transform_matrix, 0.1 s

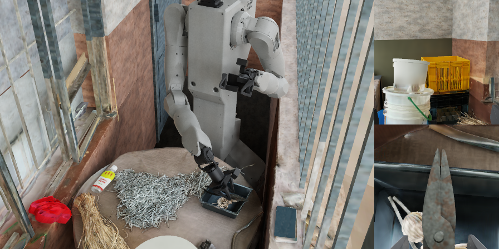R 476 298 60, -4 62 -79, 100 6 0, 45. L 363 226 508, 97 0 23, 0 -100 0, 89. Camera 1737 765 1336, -73 -39 -56, -47 88 0
right matrix: -0.049 0.998 -0.037 0.476 0.783 0.062 0.618 0.298 0.619 0.001 -0.785 0.060; gripper: 0.045
left matrix: -0.228 -0.003 0.974 0.363 -0.001 -1.000 -0.003 0.226 0.974 -0.002 0.228 0.508; gripper: 0.089

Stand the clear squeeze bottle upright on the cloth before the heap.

right matrix: -0.048 0.998 -0.038 0.476 0.783 0.061 0.619 0.295 0.620 0.000 -0.784 0.089; gripper: 0.070
left matrix: -0.228 -0.003 0.974 0.363 -0.001 -1.000 -0.003 0.226 0.974 -0.001 0.228 0.508
